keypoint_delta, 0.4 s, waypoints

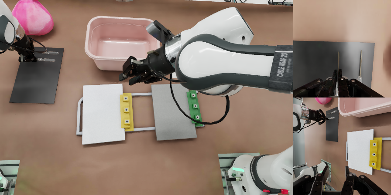R -5 547 277, -68 74 -4, 74 68 4, 38. L -449 821 505, 1 100 0, -1 0 100, 3. Camera 859, 9 92 37, 99 -10 0

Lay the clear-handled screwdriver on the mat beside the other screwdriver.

R500499500502503500495497500 L498520507500500493500500503
